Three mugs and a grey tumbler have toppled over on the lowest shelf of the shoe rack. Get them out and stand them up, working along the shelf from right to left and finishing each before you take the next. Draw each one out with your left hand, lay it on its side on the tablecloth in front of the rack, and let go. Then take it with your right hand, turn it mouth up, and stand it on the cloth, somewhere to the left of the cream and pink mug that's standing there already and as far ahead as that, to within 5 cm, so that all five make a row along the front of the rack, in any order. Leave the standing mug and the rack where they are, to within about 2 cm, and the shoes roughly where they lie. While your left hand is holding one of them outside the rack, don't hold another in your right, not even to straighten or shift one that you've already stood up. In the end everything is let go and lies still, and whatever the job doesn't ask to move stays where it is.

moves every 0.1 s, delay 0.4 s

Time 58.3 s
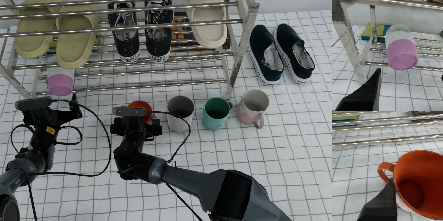C563 R477691345502559581600501497079 L419677352491538592599494512099

R502502501
R502502501
R502502501
R502502501
R502502501499500499522
R502503501499500499522
R502502501500501500518
hold
R499498499
R499497499
R499497499
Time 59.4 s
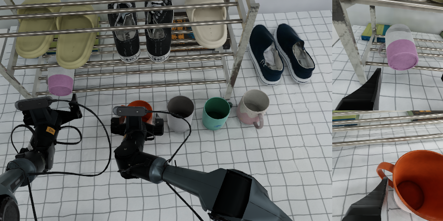C563 R477692346502559581600500497098 L419677352491538592599494512099

R499492495 L499502505
R499487490 L498504510
R499473478 L497508523
R499458468 L496509533500500501500
R510444464498503504500 L496507537
R523439467495506506500 L497505535
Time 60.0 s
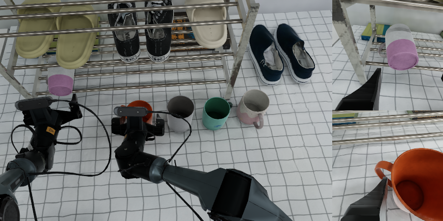C563 R478693346503559581600500497099 L419677352491538592599494512099

R548448482491512511500 L499505534
R565459495488516514500 L500507533
R577469500487519518500 L500507527
R580474500487520520500 L500506522
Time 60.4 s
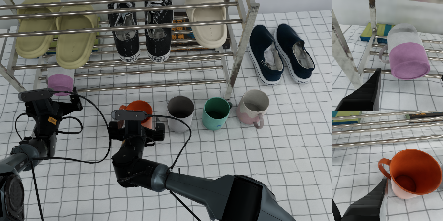C563 R479683338502560580600502496099 L417680362490538592599494513099

R576477491488520523500 L501504513499501500460
R573479485489519525500 L502502507499501500460
R571482477491520527500 L503502504499501500460
R569485472492521528500 L503501503499501500460
